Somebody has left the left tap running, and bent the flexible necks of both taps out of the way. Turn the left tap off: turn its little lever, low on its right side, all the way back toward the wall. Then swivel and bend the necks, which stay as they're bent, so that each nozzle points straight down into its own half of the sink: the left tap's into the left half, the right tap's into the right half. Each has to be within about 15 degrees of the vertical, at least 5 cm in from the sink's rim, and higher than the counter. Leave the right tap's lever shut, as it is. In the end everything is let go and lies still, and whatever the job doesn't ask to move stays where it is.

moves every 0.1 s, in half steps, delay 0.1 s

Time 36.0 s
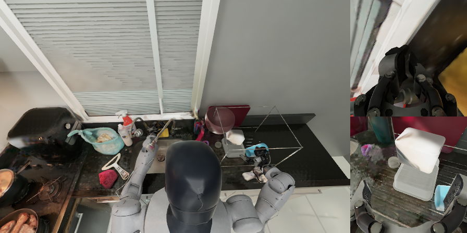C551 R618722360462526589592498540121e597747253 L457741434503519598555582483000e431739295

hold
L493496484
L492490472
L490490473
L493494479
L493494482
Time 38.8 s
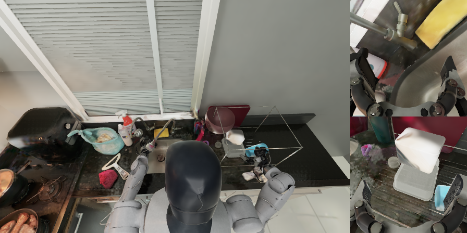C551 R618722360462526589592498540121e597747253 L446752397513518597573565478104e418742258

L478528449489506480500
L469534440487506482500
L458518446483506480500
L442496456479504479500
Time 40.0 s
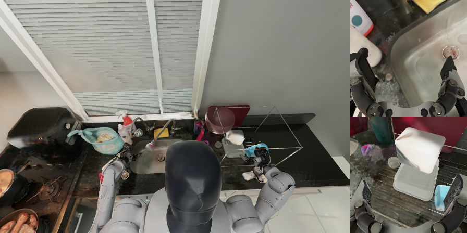C551 R618722360462526589592498540121e597747253 L420747376534541585588517456104e403730245

L482468479477504474500
L490456482479504473500
L499454484480504472500
L503454486480504472500
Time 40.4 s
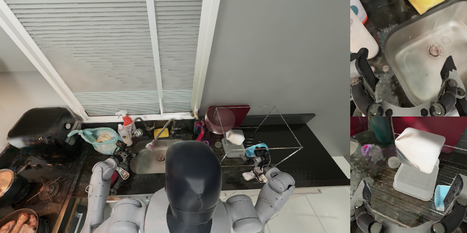C551 R618722360462526589592498540121e597747253 L420739371547546576587491452104e397725246

L500456486479502470500
L501454484479504470500
L501456484480504472500
L503454486480504472500
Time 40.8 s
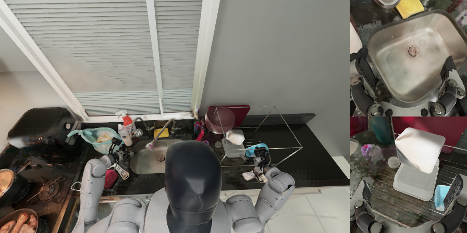C551 R618722360462526589592498540121e597747253 L422730368560545567580464453104e391719249

L504456484479504470500
L509454483477504472500
L514452483476506473500
L533446479477514477500
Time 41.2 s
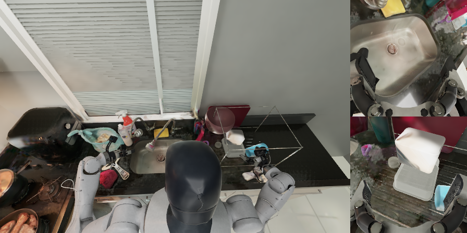C551 R618722360462526589592498540121e597747253 L424720364572541556567439458104e387713252

L548444475477518480500
L557444472476520482500
L560444469476520482500e472440523
L560442469476520482500e470432521
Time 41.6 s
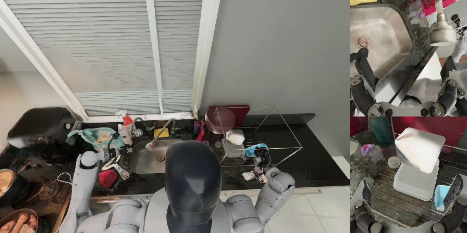C551 R618722360462526589592498540121e597747253 L436707357585536538550423461104e383706257

L560448469473520482500
L534472483484512490500
L508494497
hold
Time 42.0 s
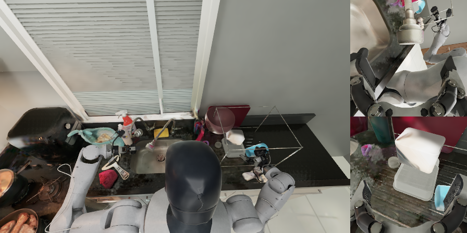C551 R618722360462526589592498540121e597747253 L444700353591533527541415466104e379697260

hold
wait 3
L528510506497502503500
L552518510496504504500
L558518507497506506500
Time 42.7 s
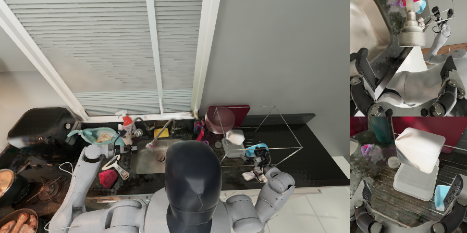C551 R618722360462526589592498540121e597747253 L449703355590535525542415468104e379695262

L535510504499504504500
L530506504500504503500
L532508507499502501500
L531508506499504501500
